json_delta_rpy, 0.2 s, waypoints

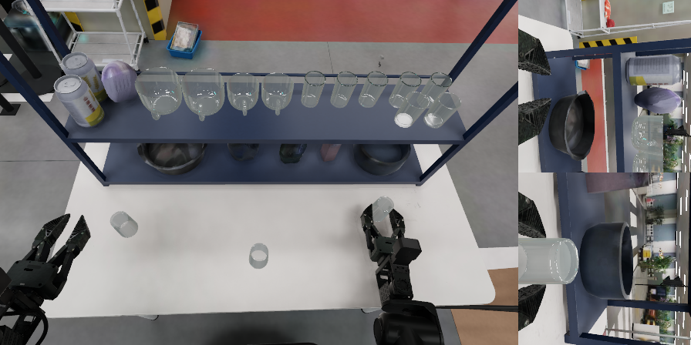R 489 -378 34, 97 -16 -21, -17 -99 0, 51. L 401 390 205, 96 -13 -26, -14 -99 0, 28. Camera 148 16 849, 49 -5 -87, -3 -100 3

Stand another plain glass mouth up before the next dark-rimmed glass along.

{"right": {"position": {"x": -1.3, "y": 0.2, "z": 10.6}, "rotation": {"roll": -0.3, "pitch": 0.5, "yaw": -0.5}, "grip": 0.38}, "left": {"position": {"x": 0.0, "y": 0.1, "z": 0.0}, "grip": 0.31}}
